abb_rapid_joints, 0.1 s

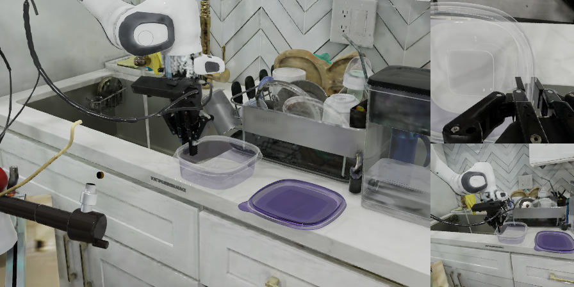R joints 9 -12 -11 -147 -9 139 -31, 451 -26 40, 5 -8 -100, -58 81 -9, 16. Camera 164 -1197 557, 26 88 -39, 96 -28 0
MoveAbsJ [8.6,-11.5,-10.5,-146.5,-9.2,138.8,-31.0], vmax, fine, tool0;
g_MoveTo 15.7;

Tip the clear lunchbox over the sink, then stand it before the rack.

MoveAbsJ [8.5,-11.8,-10.4,-146.7,-9.2,138.6,-30.8], vmax, fine, tool0;
g_MoveTo 0.2;
